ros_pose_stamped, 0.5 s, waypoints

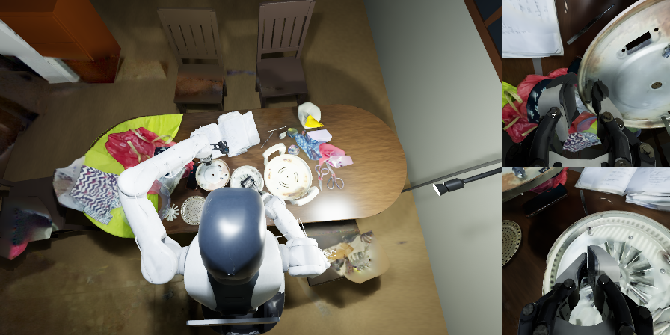R 368 -14 116, 61 69 -39, 69 -70 -15, 0. L 483 165 190, 7 3 -100, -95 -30 -8, 16. Camera 66 -49 1324, 31 -2 -95, -2 -100 1
right_pose: {position: {x: 0.3683, y: -0.0138, z: 0.1161}, orientation: {x: -0.785, y: -0.277, z: -0.486, w: 0.267}}
right_gripper: {position: 0.0000}
left_pose: {position: {x: 0.4833, y: 0.1650, z: 0.1895}, orientation: {x: -0.807, y: 0.589, z: -0.020, w: 0.033}}
left_gripper: {position: 0.0159}

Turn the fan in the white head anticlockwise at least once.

right_pose: {position: {x: 0.3748, y: -0.0666, z: 0.0993}, orientation: {x: -0.789, y: -0.277, z: -0.480, w: 0.266}}
left_pose: {position: {x: 0.4832, y: 0.1652, z: 0.1893}, orientation: {x: -0.807, y: 0.589, z: -0.020, w: 0.033}}
left_gripper: {position: 0.0000}
